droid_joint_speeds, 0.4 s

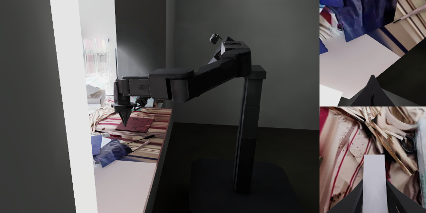R joints -33 27 34 -75 -38 -12 53, 577 -234 26, 61 11 -78, 18 -98 0, 33. L joints 82 -53 -89 75 78 -33 -89, 479 379 182, -4 17 -98, -82 -57 -6, 0. Camera 158 1499 686, 14 -93 -34, -99 -15 0

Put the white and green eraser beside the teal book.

[0.01, 0.00, 0.00, 0.02, 0.00, 0.01, -0.03, 0.78, 0.00, 0.00, 0.00, 0.00, 0.00, 0.00, 0.00, 1.00]
